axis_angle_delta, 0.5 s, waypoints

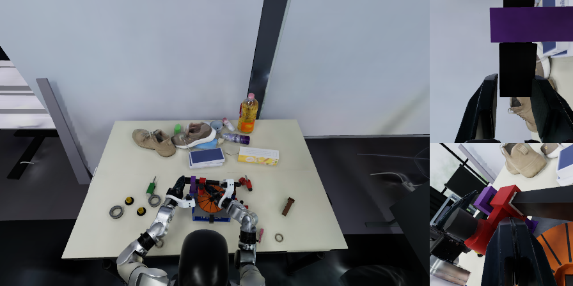R 384 25 160, 62 78 -11, 51 -50 -70, 0. L 410 127 160, 96 -27 -1, -1 1 -100, 26. Camera -84 -17 987, 66 2 -75, 7 -100 3

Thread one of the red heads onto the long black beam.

right position: -1.8 -1.7 0.4; rotation: 0.38 -0.39 0.84 0.5; gripper: 0.0
left position: 0.0 0.0 0.0; rotation: -0.89 0.19 -0.42 0.1; gripper: 0.0
